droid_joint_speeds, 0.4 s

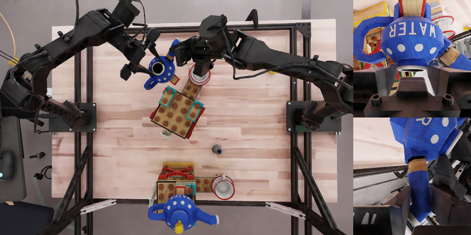R joints -28 109 82 -6 -11 -137, 228 46 198, 21 82 -53, -52 56 65, 25. L joints 48 103 76 -51 58 90, 171 110 179, -48 -71 -51, 73 -65 21, 46. Camera -2 8 850, 0 5 -100, 0 -100 -5

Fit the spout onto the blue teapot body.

[0.03, 0.02, -0.04, 0.06, 0.02, 0.01, 0.89, 0.00, 0.00, 0.00, 0.00, 0.00, 0.00, 0.62]
